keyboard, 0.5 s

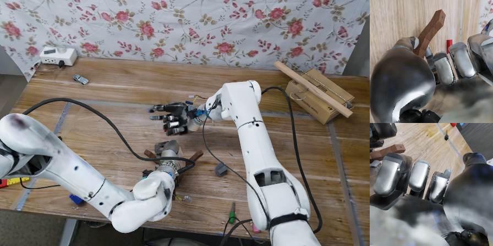R -108 734 584, -97 0 24, -2 -100 -9, 33, tips 30 -137 246, 30 -180 245, 29 -143 144, 51 -138 138, 63 -148 117. L -81 847 463, -58 71 40, 52 -6 85, 11, tips -38 159 225, -39 180 226, -14 157 133, 6 159 130, 23 168 117. Camera 891, 0 80 60, 100 0 0

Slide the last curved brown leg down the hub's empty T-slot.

R> z2 L> d2 f5 w1 i1 x11 thumb 1 1 -1
